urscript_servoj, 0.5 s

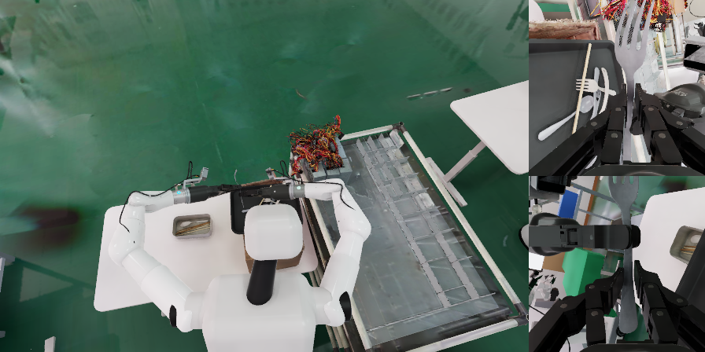R joints 98 -62 -79 36 -25 -73 61, 503 76 436, 12 95 -27, 34 -30 -89, 11. L joints -107 40 93 -45 17 71 -70, 535 90 448, 34 -87 -37, -15 -43 89, 8. Camera -107 -27 1581, 52 0 -85, -3 -100 -2
servoj([1.7023, -1.0872, -1.3714, 0.6203, -0.4277, -1.2767, 1.0661]) # right
rq_move(225) # right
servoj([-1.8699, 0.6987, 1.6150, -0.7876, 0.3052, 1.2434, -1.2193]) # left
rq_move(233) # left

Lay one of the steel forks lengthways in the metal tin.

servoj([1.7085, -1.0648, -1.3756, 0.6397, -0.4313, -1.2750, 1.0844]) # right
rq_move(186) # right
servoj([-1.8657, 0.6955, 1.6133, -0.7723, 0.3033, 1.2611, -1.2101]) # left
rq_move(255) # left
